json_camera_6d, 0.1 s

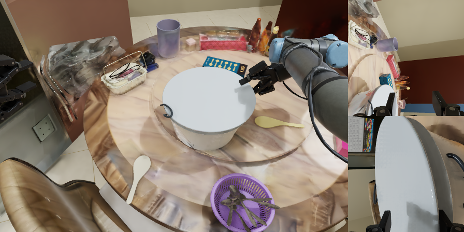R 252 -100 943, -87 43 25, 47 54 70, 61. L -320 -90 578, 39 -49 78, 20 -78 -59, 50. Camera 854, 0 -68 -74
{"right": {"position": [0.252, -0.100, 0.943], "rotation": [-0.164, -0.729, 0.665, 0.468, 0.536, 0.703], "gripper": 0.061}, "left": {"position": [-0.320, -0.090, 0.578], "rotation": [-0.900, -0.384, 0.209, 0.196, -0.782, -0.591], "gripper": 0.050}}

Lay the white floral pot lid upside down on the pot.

{"right": {"position": [0.245, -0.101, 0.940], "rotation": [-0.165, -0.728, 0.666, 0.600, 0.461, 0.653], "gripper": 0.070}, "left": {"position": [-0.320, -0.090, 0.578], "rotation": [-0.899, -0.384, 0.208, 0.197, -0.782, -0.592], "gripper": 0.050}}
